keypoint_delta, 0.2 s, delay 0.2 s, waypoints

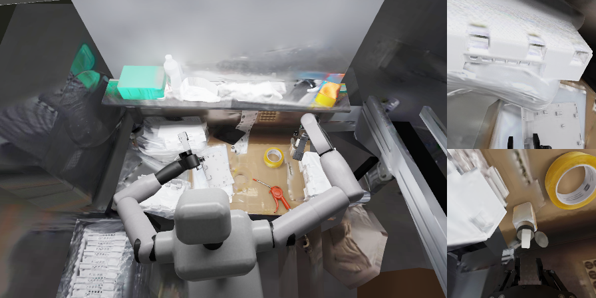R 377 1157 698, 12 94 32, -93 -1 38, 24. L -166 1271 619, 6 92 38, 92 -20 35, 32. Camera 1337, -2 88 48, 100 2 0

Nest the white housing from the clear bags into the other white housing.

R500500500504500498496500502 L500510504495500499503498502
